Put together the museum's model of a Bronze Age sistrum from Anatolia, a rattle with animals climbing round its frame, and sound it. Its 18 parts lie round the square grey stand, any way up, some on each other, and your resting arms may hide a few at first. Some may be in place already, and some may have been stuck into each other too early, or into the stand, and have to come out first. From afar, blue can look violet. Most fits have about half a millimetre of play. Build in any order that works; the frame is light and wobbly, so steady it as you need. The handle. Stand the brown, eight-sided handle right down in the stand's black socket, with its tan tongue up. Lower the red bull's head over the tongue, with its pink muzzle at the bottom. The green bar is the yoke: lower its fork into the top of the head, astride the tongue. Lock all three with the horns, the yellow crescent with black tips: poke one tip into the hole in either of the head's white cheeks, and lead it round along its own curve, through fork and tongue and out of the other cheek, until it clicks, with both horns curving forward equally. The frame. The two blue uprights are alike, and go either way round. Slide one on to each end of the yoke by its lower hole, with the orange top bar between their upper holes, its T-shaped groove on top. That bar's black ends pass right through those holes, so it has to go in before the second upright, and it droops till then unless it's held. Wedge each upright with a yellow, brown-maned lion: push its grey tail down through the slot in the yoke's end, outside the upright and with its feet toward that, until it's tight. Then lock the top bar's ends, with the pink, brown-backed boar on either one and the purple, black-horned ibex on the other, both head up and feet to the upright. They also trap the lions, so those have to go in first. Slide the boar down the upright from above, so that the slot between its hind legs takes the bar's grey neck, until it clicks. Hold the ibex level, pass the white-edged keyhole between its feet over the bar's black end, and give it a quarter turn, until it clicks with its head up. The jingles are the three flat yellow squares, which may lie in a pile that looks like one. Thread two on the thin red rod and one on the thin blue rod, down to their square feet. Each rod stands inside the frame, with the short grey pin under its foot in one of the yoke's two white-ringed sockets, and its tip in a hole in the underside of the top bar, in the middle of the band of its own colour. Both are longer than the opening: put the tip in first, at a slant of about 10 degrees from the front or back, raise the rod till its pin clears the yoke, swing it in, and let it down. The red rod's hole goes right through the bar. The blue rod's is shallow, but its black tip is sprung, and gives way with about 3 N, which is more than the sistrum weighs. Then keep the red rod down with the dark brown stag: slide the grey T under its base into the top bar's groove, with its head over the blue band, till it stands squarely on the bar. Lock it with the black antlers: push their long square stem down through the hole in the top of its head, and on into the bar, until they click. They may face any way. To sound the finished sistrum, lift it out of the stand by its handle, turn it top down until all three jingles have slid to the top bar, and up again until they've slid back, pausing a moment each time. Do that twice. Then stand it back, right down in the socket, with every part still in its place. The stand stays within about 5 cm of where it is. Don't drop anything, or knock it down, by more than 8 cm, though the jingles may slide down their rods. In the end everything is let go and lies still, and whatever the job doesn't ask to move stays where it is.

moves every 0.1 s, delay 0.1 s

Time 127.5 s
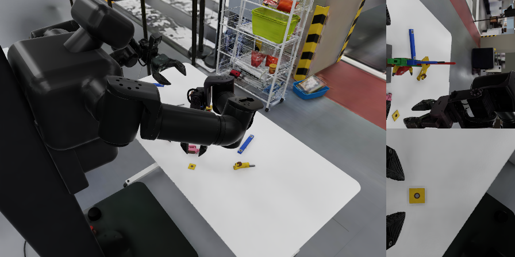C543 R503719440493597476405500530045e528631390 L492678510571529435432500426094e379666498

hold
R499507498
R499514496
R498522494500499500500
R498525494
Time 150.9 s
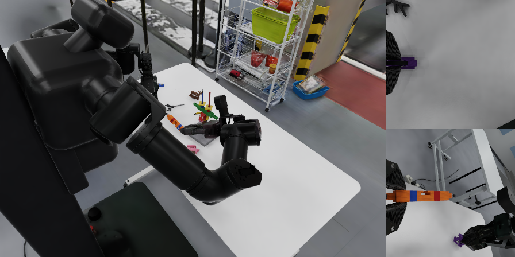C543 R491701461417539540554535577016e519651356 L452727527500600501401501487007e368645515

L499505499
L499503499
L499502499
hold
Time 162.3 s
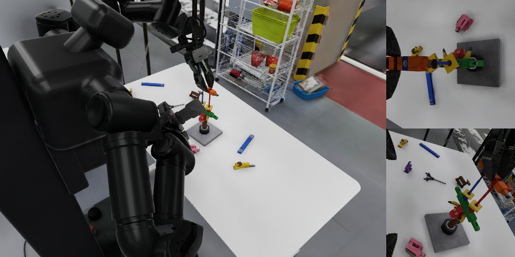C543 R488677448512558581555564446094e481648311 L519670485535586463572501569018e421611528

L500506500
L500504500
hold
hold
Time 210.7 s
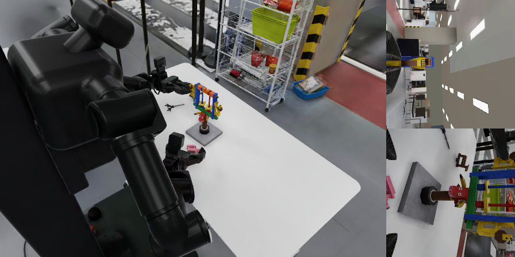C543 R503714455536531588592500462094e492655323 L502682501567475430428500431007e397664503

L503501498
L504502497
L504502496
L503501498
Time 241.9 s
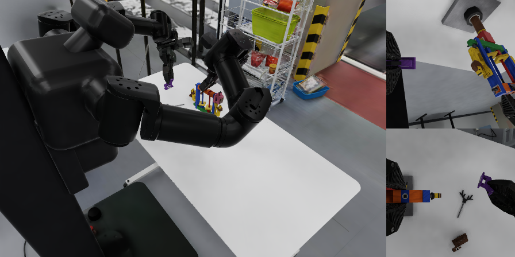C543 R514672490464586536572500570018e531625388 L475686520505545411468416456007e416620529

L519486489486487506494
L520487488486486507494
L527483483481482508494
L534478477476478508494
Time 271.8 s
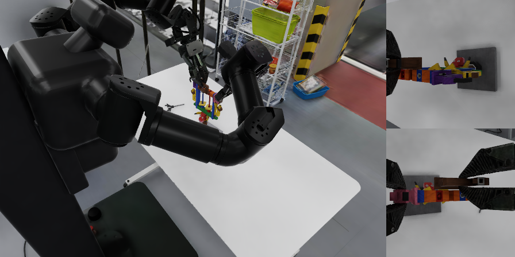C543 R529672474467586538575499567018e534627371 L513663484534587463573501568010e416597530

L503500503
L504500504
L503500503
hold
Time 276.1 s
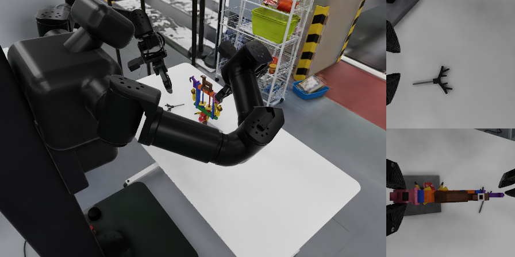C543 R529672474467586538575499567018e534627371 L477704528530595504481502598029e387611533

L491541518500489504500
L493527511500494503500
L498512505501497501500e502510498
L498506501e500508499
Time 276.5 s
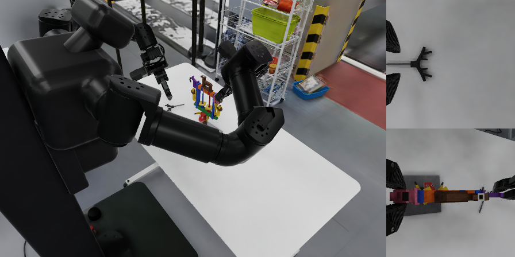C543 R529672474467586538575499567018e534627371 L474718535526596508468500595029e389616533

hold
hold
hold
hold
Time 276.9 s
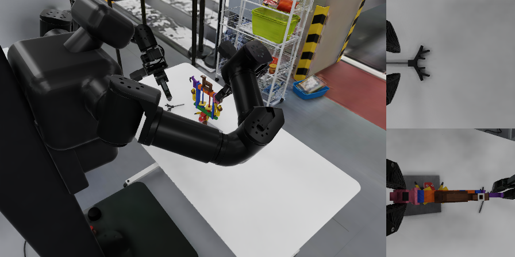C543 R529672474467586538575499567018e534627371 L474719535525596509467500595029e389618532

L501507501
L503514501
L505522501
L505528501
L503524501
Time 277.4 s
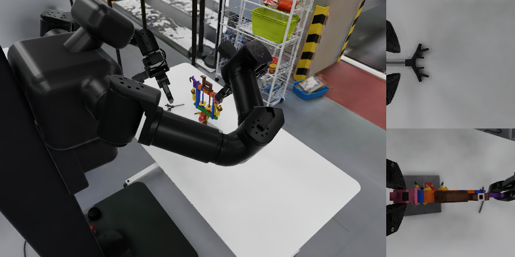C543 R529672474467586538575499567018e534627371 L476724536526596509468500595029e391620532

L501518500
L501512501
L501510500
L501506500
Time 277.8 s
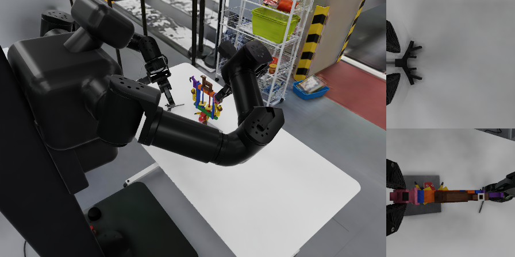C543 R529672474467586538575499567018e534627371 L478731536525596509468500595029e394623531

L499503499
L499501500499500501471
L499501500499500501471
L500501500500500500480
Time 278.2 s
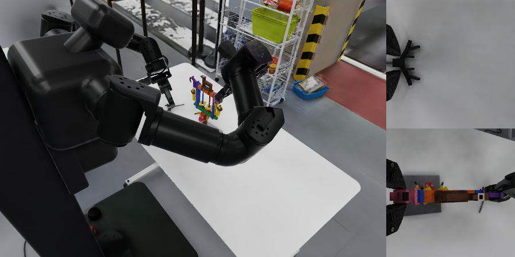C543 R529672474467586538575499567018e534627371 L478732536525596509467500595016e395624531

L499501498500500500490
L499501498500500500490
L499501498500500500490
L499501499
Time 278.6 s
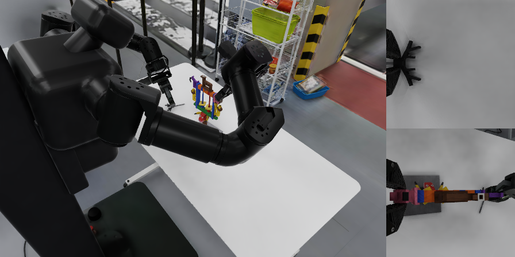C543 R529672474467586538575499567018e534627371 L478732536525596509467500595011e395624531

hold
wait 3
L497494499
L496486498
L501466500497498501490
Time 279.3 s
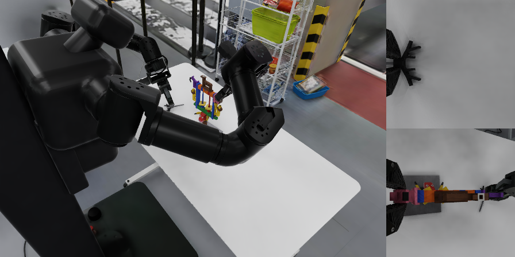C543 R529672474467586538575499567018e534627371 L476731535524597508467500595011e394623531

L507449502495495500490
L513434505488487501490
L512429501480481503490
L516427506480479503490
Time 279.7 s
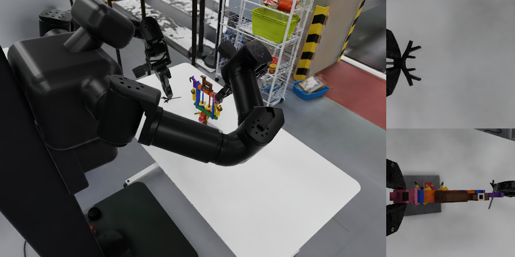C543 R529672474467586538575499567018e534627371 L475712532518598494455514588011e394616533

L513431505480480504490e516487501
L511438503480481505490e515490500
L512442501480481504490
L512445498480480505490
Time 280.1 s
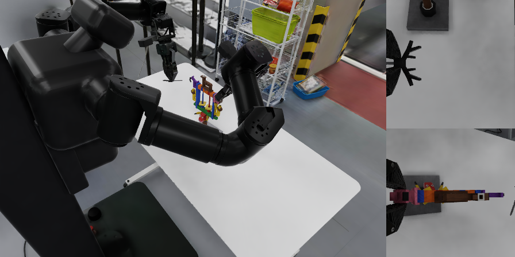C543 R529672474467586538575499567018e534627371 L479685530516593467431535563011e400611533

L513446494479479506490
L516446486476477507490
L519445481473475507490
L523452474473476507490e481498501
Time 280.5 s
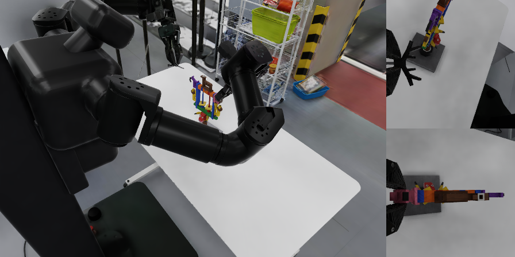C543 R529672474467586538575499567018e534627371 L486662525524578442412542521011e399606534

L525458469474478507490e481500500
L530463462473478505490
L532468460473477506490
L532471458473478507490
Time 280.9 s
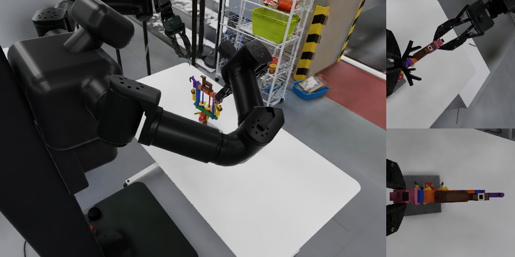C543 R529672474467586538575499567018e534627371 L498646512541553426409531472011e391605534

L532472456474478506490
L528480461478481505490
L522486465481485504490e494509499
L513498479488491503490e498512499
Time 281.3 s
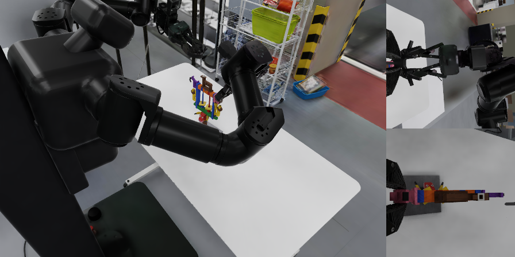C543 R529672474467586538575499567018e534627371 L511638496561530427423505437011e387606533

L505507489495497501490
L503504498
L501498498
L501496499
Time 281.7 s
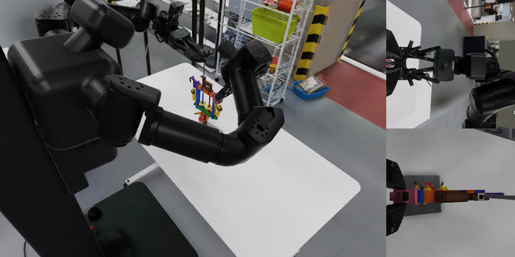C543 R529672474467586538575499567018e534627371 L513640492565526429427498432011e386609533

L501496499
L501496499
L501496500
L501497500
L501498500
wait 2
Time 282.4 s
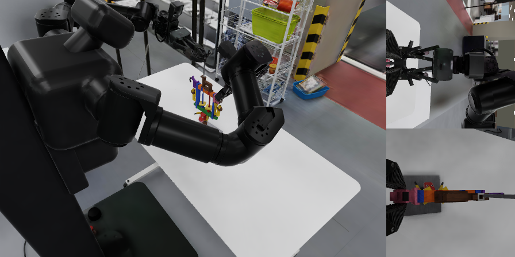C543 R529672474467586538575499567018e534627371 L513639491565526429426499432011e386609533

L501501501
L501502501502500499490
L500504501
L500505500
L500506500
L499507500
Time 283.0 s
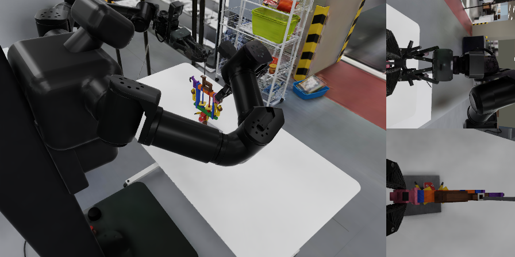C543 R529672474467586538575499567018e534627371 L514639492565526429426501432011e386609533

L499507500
L500508501
L500506501
L499505501
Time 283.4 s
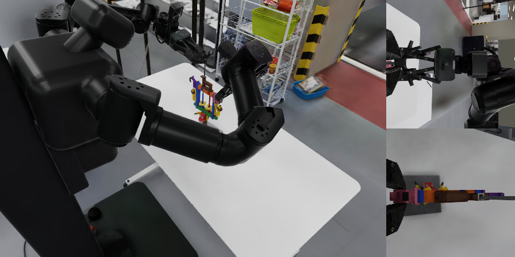C543 R529672474467586538575499567018e534627371 L514641491565526429426501433011e386610533

L499505500
L499505500
L499505500
L499505500
L499504500
L499504500
L499504500
L499503500
L499502500
L501495501
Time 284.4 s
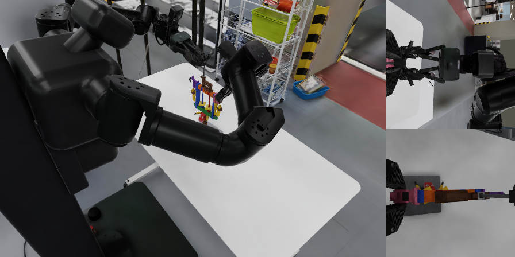C543 R529672474467586538575499567018e534627371 L513643491565527429426500432011e386610533

L502495501
L501498501
L501502501499500499490
L501508501
L500513500
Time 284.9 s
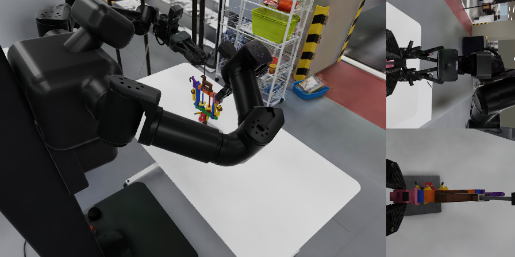C543 R529672474467586538575499567018e534627371 L514643492566526429426500432011e386610533

L499515499
L499514499
L500510500
L500508500
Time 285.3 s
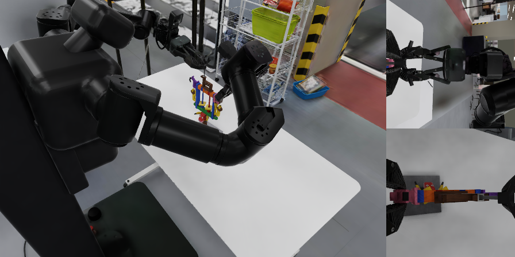C543 R529672474467586538575499567018e534627371 L514647492565525429426500432011e387612533

L500509500
L500510499
L500509500
L500505500
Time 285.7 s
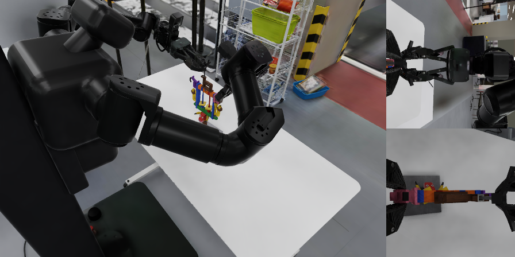C543 R529672474467586538575499567018e534627371 L514650492565525429426500432011e388613533

L500505500
L499507499
L499507499
L499506499
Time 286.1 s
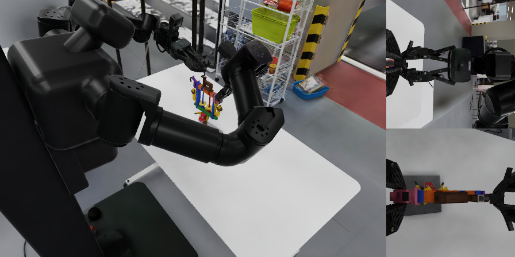C543 R529672474467586538575499567018e534627371 L514651492566525429426501432011e388613533

L499506499
L499506499
L499506499
L500502500
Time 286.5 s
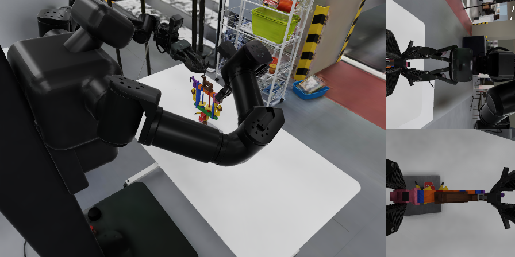C543 R529672474467586538575499567018e534627371 L514652492565525429426500432011e388614533

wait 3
L499499499
L498500498
L499500498
hold
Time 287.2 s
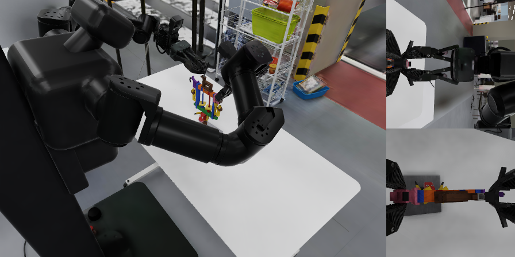C543 R529672474467586538575499567018e534627371 L514652491565526429426500432011e388614533

hold
hold
L499500499
L499499498
L499500498
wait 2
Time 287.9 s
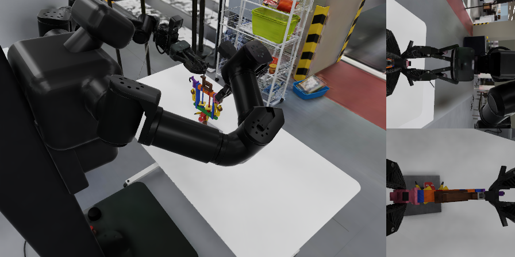C543 R529672474467586538575499567018e534627371 L513652491566526429426500432011e387614533

hold
L499500499500499499490
L498499498
L498499498
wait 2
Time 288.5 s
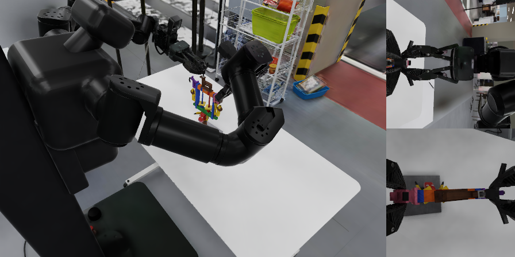C543 R529672474467586538575499567018e534627371 L513652491566525429427501432011e386614533

hold
L500502500501499500490
L500503500
L500504499
L500505500
L500505500
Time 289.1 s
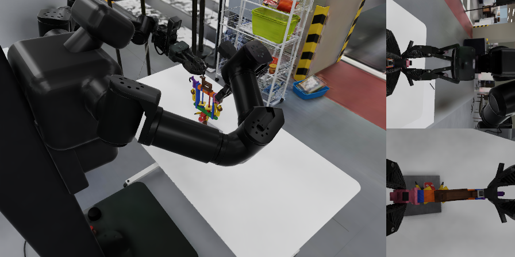C543 R529672474467586538575499567018e534627371 L513653491567526430428501431011e386614533

L500506500
L501507500
L501508500
L500507500
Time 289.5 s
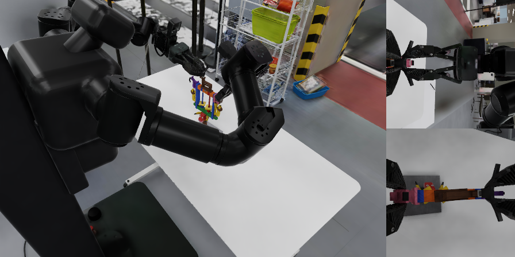C543 R529672474467586538575499567018e534627371 L513655491567526430428501431011e386614533

L500505500
L500505500
L500505500
L500505500
L500504500
L500504500
L500505500
L499504500
